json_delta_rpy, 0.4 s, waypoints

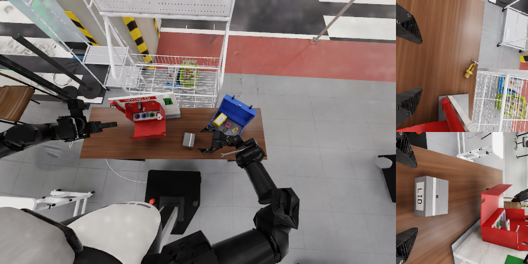R 389 -245 101, 11 85 -52, 99 -12 2, 98. L 458 272 157, 40 4 -92, 13 -99 1, 77. Camera 240 -253 854, 26 0 -97, 2 -100 0

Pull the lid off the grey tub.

{"right": {"position": {"x": -4.7, "y": -3.7, "z": -11.5}, "rotation": {"roll": 1.4, "pitch": 1.2, "yaw": -1.3}}, "left": {"position": {"x": -0.1, "y": 0.1, "z": 0.2}, "grip": 0.78}}
